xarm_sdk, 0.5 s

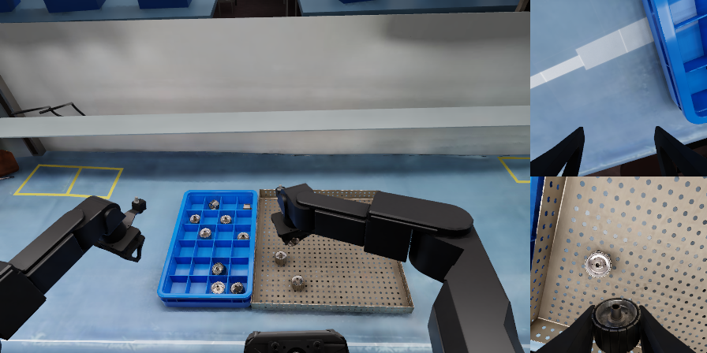R 520 -33 111, 7 3 -100, 31 -95 -1, 35. L 470 385 131, 5 -2 -100, -41 -91 0, 59. Camera -20 20 843, 73 2 -68, 0 -100 -3
right.set_servo_cartesian([519.9, -33.1, 110.6, -179.7, -4.1, 18.1])
right.set_gripper_position(299)
left.set_servo_cartesian([469.7, 385.1, 131.5, 180.0, -3.3, -24.5])
left.set_gripper_position(498)

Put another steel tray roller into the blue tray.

right.set_servo_cartesian([498.0, 52.9, 115.2, -180.1, -4.8, 57.7])
right.set_gripper_position(0)
left.set_servo_cartesian([469.7, 385.1, 131.4, 180.0, -3.4, -24.5])
left.set_gripper_position(509)
